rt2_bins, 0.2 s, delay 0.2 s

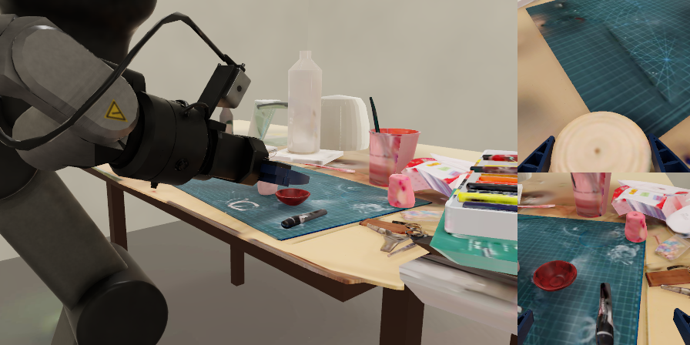R 183 -234 89, 92 24 -31, 25 -97 0, 100. L 168 245 23, 79 -49 -37, -53 -85 0, 65. Camera -142 -729 222, 51 83 -22, 85 -52 0

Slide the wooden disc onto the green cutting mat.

0 128 128 128 128 128 128 0 139 109 125 128 128 128 133
